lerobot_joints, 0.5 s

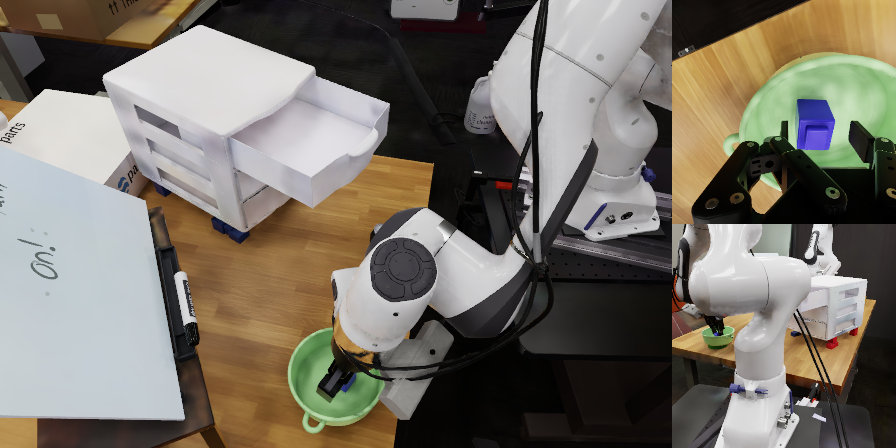R joints 45 35 -6 -111 -15 149 85, 509 378 65, 17 -11 -98, 56 83 0, 62. Camera 516 707 789, 1 -67 -74, -100 -1 0
{"j1.pos": 45.1, "j2.pos": 35.2, "j3.pos": -6.2, "j4.pos": -111.1, "j5.pos": -15.0, "j6.pos": 148.8, "j7.pos": 84.8, "grip.pos": 70}

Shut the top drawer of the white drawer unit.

{"j1.pos": 44.4, "j2.pos": 23.7, "j3.pos": -5.9, "j4.pos": -115.0, "j5.pos": -14.4, "j6.pos": 141.3, "j7.pos": 82.2, "grip.pos": 63}
